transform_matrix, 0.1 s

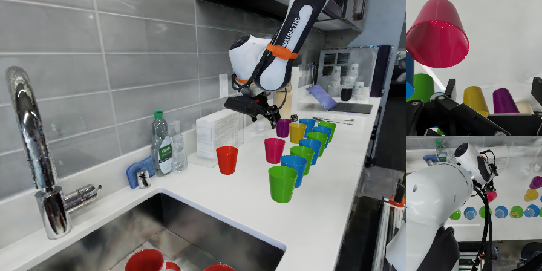R 483 -315 133, -2 -51 -86, 98 -19 8, 88. Camera 103 470 375, 63 -71 -31, -75 -66 -4
matrix: 0.203 0.979 -0.023 0.483 0.840 -0.186 -0.510 -0.315 -0.503 0.084 -0.860 0.133; gripper: 0.088

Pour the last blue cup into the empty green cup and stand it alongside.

matrix: 0.179 0.983 -0.033 0.486 0.795 -0.165 -0.584 -0.449 -0.580 0.079 -0.811 0.126
